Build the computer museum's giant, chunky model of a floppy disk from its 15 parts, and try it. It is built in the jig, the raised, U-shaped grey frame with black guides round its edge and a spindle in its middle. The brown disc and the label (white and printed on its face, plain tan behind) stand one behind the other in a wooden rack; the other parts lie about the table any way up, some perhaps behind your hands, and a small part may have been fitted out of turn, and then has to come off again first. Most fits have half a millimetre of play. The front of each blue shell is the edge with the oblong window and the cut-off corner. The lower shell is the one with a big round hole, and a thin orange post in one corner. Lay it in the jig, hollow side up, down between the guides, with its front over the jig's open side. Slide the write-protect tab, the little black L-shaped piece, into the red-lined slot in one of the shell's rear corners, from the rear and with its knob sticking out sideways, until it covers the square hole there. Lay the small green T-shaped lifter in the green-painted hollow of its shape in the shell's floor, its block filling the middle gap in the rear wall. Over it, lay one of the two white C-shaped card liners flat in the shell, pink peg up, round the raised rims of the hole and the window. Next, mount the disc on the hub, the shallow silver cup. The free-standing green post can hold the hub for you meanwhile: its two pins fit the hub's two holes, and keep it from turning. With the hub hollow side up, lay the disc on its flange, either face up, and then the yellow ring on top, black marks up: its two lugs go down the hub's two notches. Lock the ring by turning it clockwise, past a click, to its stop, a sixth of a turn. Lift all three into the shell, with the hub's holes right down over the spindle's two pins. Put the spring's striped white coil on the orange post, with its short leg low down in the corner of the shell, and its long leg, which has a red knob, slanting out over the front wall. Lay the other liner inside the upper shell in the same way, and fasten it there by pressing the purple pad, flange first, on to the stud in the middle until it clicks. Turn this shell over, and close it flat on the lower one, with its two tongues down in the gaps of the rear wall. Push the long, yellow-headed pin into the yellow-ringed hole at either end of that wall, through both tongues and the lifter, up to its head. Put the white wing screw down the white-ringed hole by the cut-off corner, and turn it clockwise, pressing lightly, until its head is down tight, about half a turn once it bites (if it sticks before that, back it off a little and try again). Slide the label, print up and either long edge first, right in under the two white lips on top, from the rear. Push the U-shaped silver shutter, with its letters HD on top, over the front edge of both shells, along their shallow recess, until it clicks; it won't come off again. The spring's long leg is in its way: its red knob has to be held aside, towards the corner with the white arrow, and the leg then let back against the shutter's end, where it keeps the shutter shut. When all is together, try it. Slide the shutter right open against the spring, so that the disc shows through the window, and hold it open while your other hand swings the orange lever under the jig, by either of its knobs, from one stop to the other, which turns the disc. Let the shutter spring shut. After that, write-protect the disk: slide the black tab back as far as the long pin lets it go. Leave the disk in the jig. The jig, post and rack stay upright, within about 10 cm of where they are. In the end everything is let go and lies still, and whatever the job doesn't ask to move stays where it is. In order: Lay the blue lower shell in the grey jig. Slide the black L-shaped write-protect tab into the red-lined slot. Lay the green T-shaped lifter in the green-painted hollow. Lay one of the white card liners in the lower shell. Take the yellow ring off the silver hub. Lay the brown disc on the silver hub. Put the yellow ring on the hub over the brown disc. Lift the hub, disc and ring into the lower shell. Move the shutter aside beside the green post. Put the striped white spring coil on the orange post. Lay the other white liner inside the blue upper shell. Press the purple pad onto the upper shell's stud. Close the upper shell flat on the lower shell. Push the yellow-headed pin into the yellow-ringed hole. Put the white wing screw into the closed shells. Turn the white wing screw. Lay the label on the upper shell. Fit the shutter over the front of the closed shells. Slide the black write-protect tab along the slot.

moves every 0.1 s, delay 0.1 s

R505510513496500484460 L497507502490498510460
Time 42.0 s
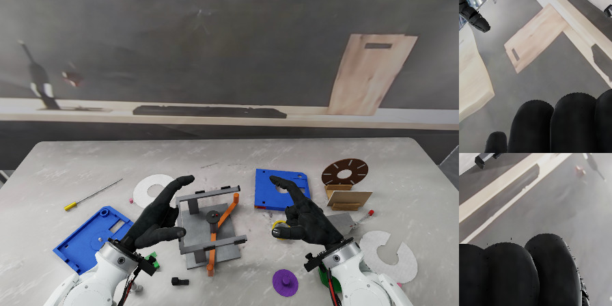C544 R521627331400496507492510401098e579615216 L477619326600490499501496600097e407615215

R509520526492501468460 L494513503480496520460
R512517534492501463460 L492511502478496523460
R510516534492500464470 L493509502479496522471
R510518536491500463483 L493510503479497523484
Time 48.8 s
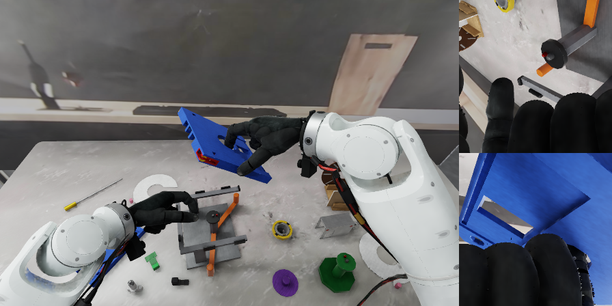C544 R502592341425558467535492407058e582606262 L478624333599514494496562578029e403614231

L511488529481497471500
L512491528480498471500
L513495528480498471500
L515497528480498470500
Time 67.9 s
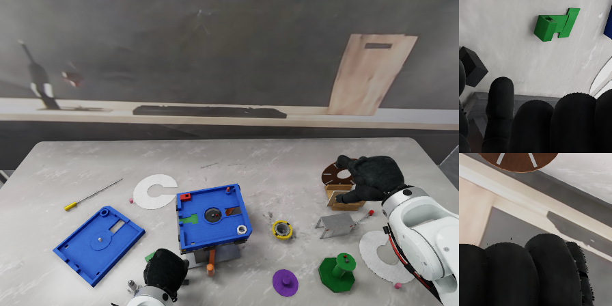C544 R571622350463585538484535408067e598603220 L462671310496599510500491600027e387601243

L502506501
L502504501500500500493
L504503500500500500493
L504503500500500500489
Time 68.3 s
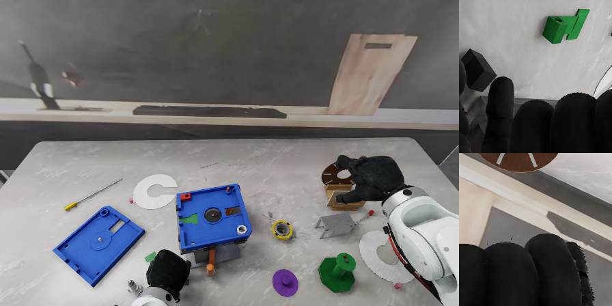C544 R571622350463585538484535408067e598603220 L463672311496599510500490600023e389603242

L504503499500500500492e505506493
L502503499500501500484e503504493
L501502499500500500488
L499501500500500500494
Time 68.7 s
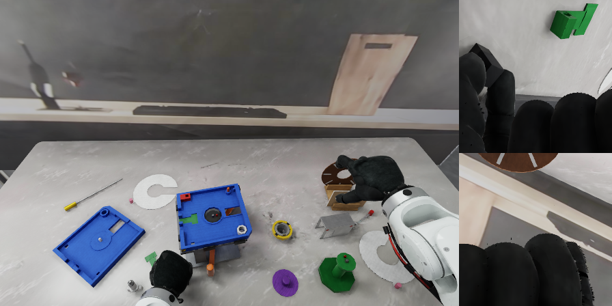C544 R571622350463585538484535408067e598603220 L464673311496599510501490599009e390605240

L500501499499500500494
L499501499499500500494
hold
hold
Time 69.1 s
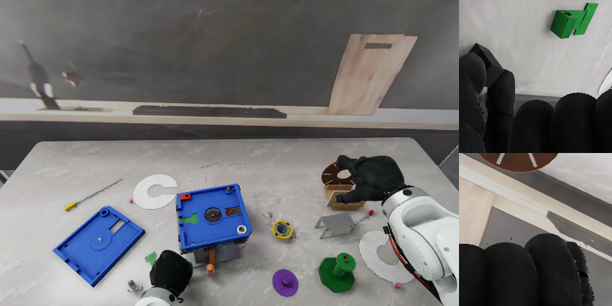C544 R571622350463585538484535408067e598602221 L464673311497599510501490600009e389604240

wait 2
R480503501502486496500 L495488496
R459507502505472492500 L490476492
R452511503505467490500 L493467485
R451512504505467490500 L497465477
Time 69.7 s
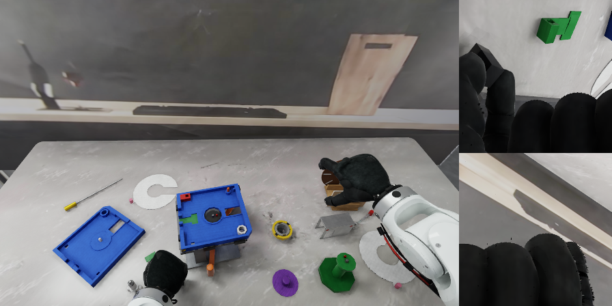C544 R557624350460586530517540410067e600601226 L460666307495599509500491600009e386600239

R450510505505467491500 L500465471
R448510505505467491500 L500466469e488487482
R448510506505467491500 L498471505504516501495e479471497
R446509506505467491500 L495475542507530503495
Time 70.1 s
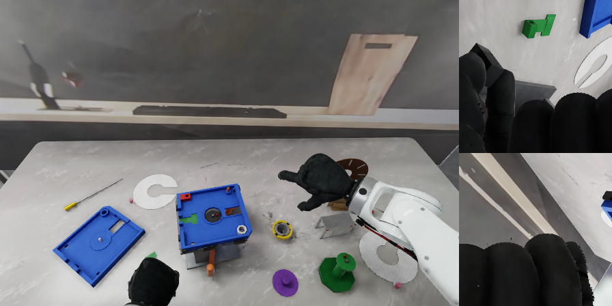C544 R535628351460590517562541433067e599599243 L461655298497600509510492599009e379592237

R447508507506467491500 L485473569511534504495
R446507507506466491500 L484474572510534504495
R448508507505467491500 L481477572508534504495
R448507507505467490500 L480478572505535503495
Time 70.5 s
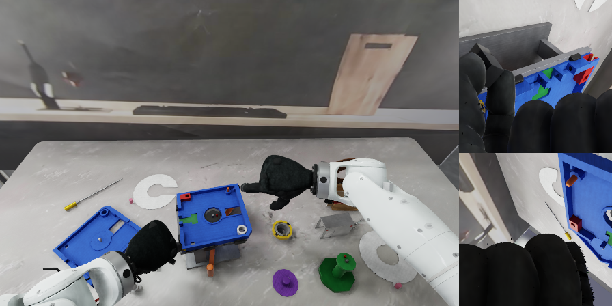C544 R513632352466594507590535475067e589596266 L458647322502598519559484579009e373579244

R450508507506467490500 L479481573502534504495
R451507507506467490500 L480483574499533504495
R474505507503481493500 L484488575494533503495
R495501507501495497500 L486492576491531503495
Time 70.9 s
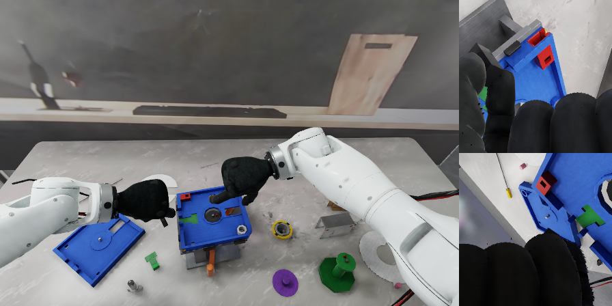C544 R493634353475597501595525517067e574587286 L451643347505599514592490539009e381580261

R506502504 L502508556493522500495e561497579
R502501501 L515520538495515498495e561499561
L513517518497506499495
Re503495501 L503508506
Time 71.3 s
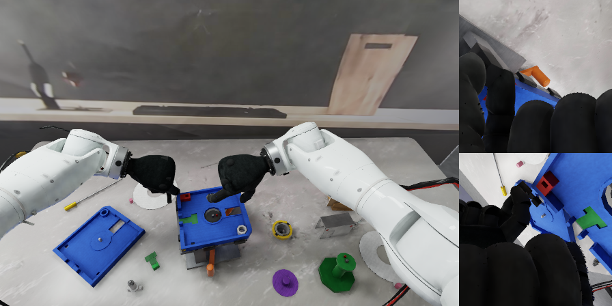C544 R495635354475597501596524517067e571585288 L454648362509599505598490518009e398582283

Re503495501 L499500502
R502501501
L502499500
L502499500
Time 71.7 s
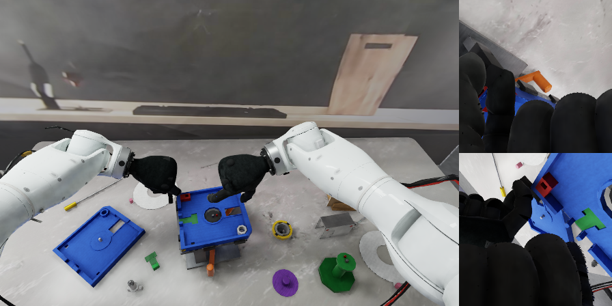C544 R495635354476597501596524517067e572584289 L454648363508600505598491519009e400582284

hold
hold
hold
hold
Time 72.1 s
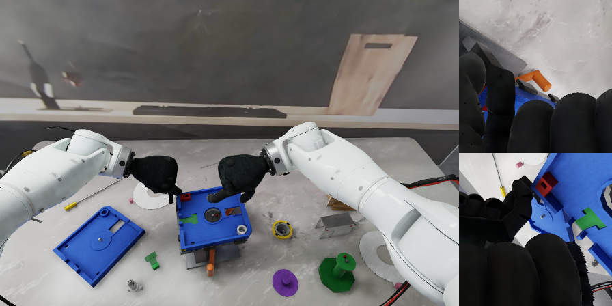C544 R495635354476597501596524517067e572584289 L454648363508599505598491519009e400582284

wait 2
L503499501499500500495
L506499502498500500495
L507499503497500500495
L503500501
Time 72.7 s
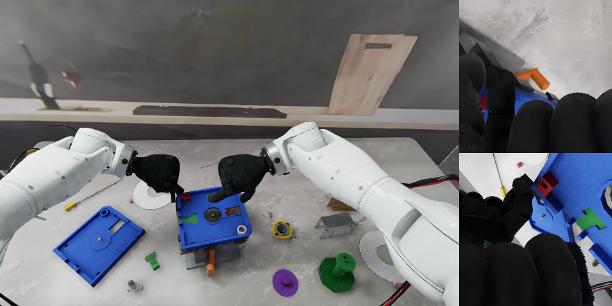C544 R495635354476597501596524517067e572584289 L456647363509600503598491519009e402581285

hold
hold
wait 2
L499501500
L499502500
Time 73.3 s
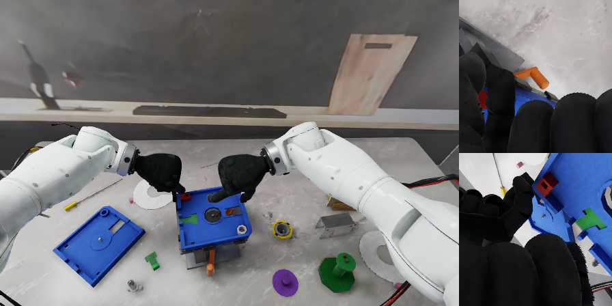C544 R495635354476597501596524517067e572584289 L456647364509600502598491519009e403581286

hold
hold
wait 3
L503500501
L505500501
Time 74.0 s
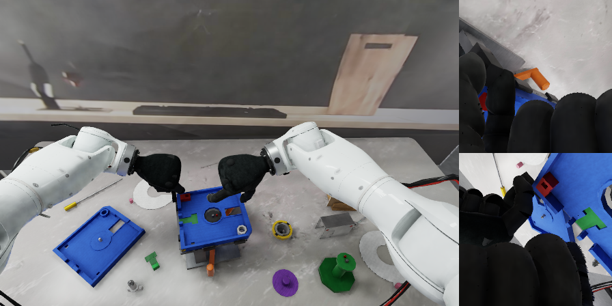C544 R495635354476597501596524517067e572584289 L456648364509600502598491519009e403581286

L506499502
L506498502
L505499502
L502499501
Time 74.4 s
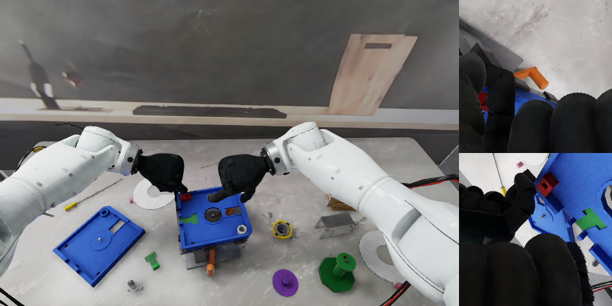C544 R495635354476597501596524517067e572584289 L458648364508600502598492519009e404581287

L501499501
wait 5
L503499501
L506498502
L508498502
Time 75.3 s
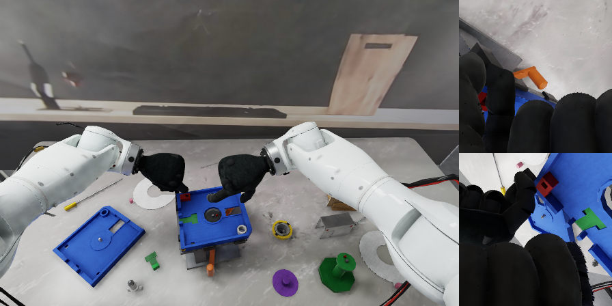C544 R495635354476597501596524517067e572584289 L459648364508600502598492519009e405582287

L508499502
L505499501
L504499501
L505499502
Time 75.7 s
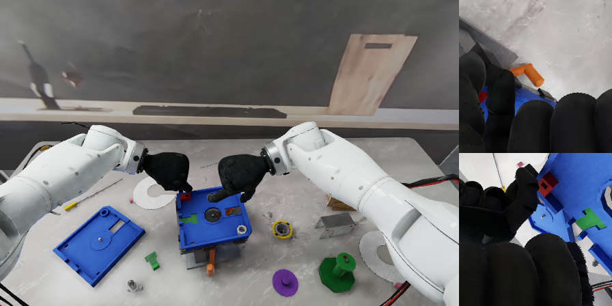C544 R495635354476597501596524517067e572584289 L462647365508600502598492519009e406582288

L505499501
L505499502
L506499502
L505499501
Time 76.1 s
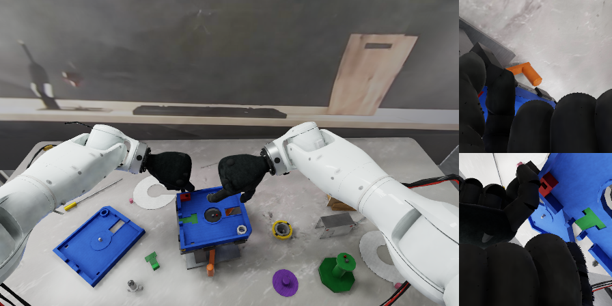C544 R495635354476597501596524517067e572584289 L464647365508600502598491519009e407582288

L504500501
L506500502
L506499502
L502499501
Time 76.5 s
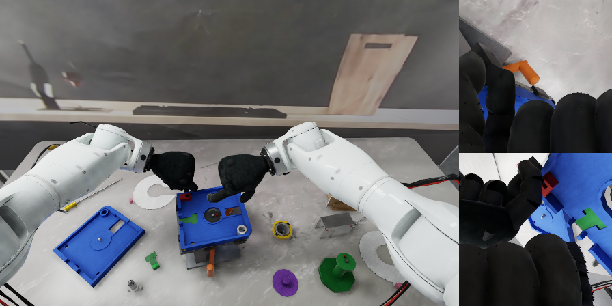C544 R495635354476597501596524517067e572584289 L466647366508600502598492519008e408582289

L502499501
L502499501
L502499501
L500500500
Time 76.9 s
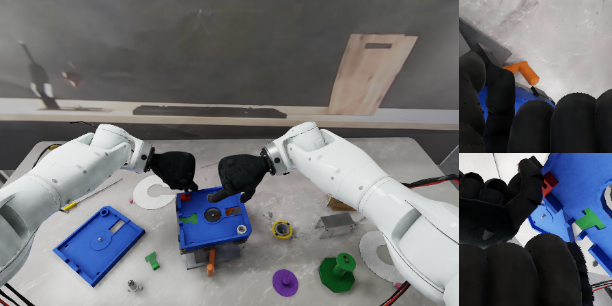C544 R495635354476597501596524517067e572584289 L466648366508600502598492519008e409582289

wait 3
L500500500500500500514
L500500500500500500508
hold
hold
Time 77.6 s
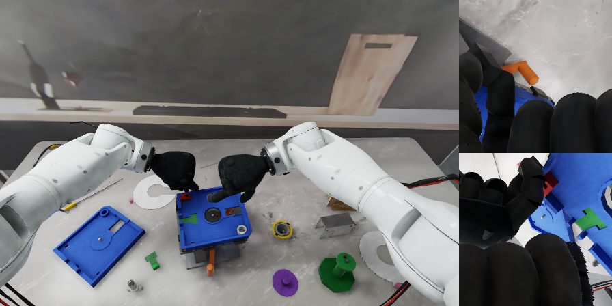C544 R495635354476597501596524517067e572584289 L466647366508600502598492519012e409582289

hold
hold
L499499501500500500513
L499498503500500500513
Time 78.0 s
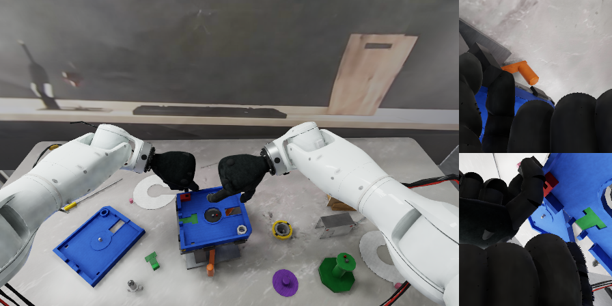C544 R495635354476597501596524517067e572584289 L466647366508600502598491519017e409582289

L499498504500500500507
L499499503
L499491501
L499481500
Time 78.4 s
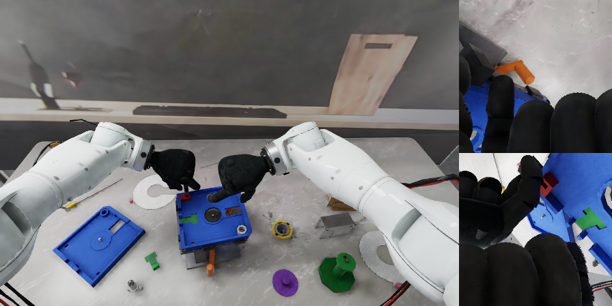C544 R495635354476597501596524517067e572584289 L466646367508600502598491519023e409581290

L499474502
L499473502
L499484501
L499494501
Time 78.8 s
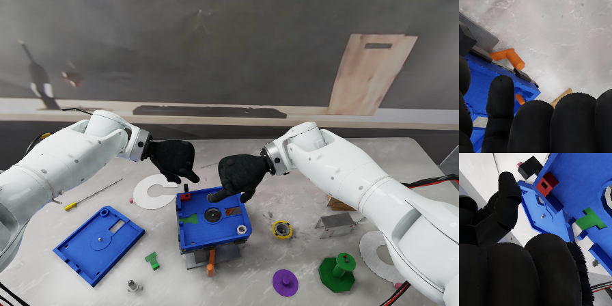C544 R495635354476597501596524517067e572584289 L466636367509600502598491519023e406579289

hold
L498501500
hold
hold
hold
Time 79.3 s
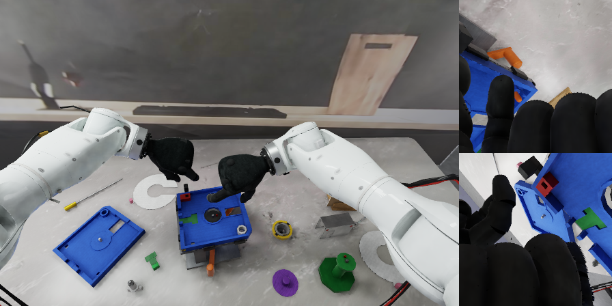C544 R495635354476597501596524517067e572584289 L465637367509600502598491519023e402581286

hold
L489505486499484501505
L479509471498469501505
L473511456498462501500e441533421
L473508450498459501500e447522417
L473507447497456501500e454511420
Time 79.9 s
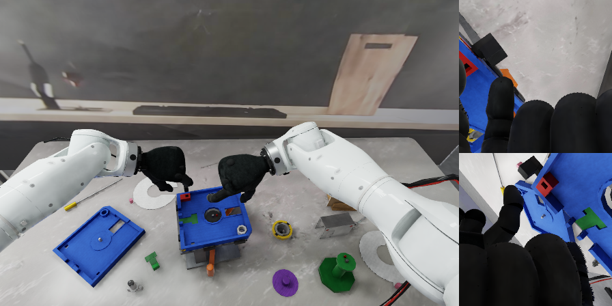C544 R495635354476597501596524517067e572584289 L458639360507600505582491556027e390587269

L475508443496454501500e463503427
L481510444495456501500e475500441
L490510449496462500500
L495510459498465499500
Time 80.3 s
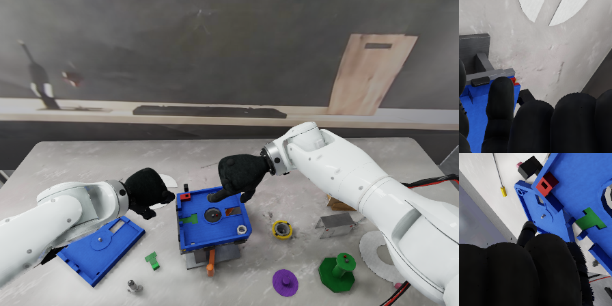C544 R495635354476597501596524517067e572584289 L448643342502600504532495595027e380591247

L496512463498466499500
L501517465497466499500
L504521466497465499500
L508527469497465498500
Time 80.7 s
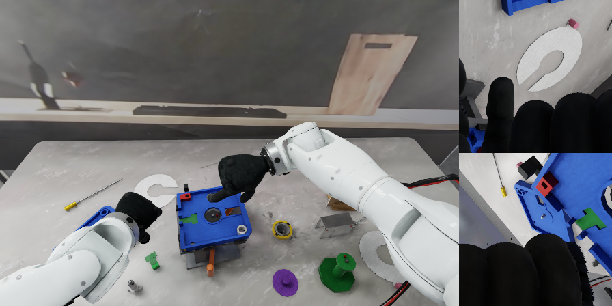C544 R495635354476597501596524517067e572584289 L444648329498600504480496598027e385599241

L509532472497465498500
L509540478497473498500
L509546484497481498500e544532481
L504530491498491500500e529521482
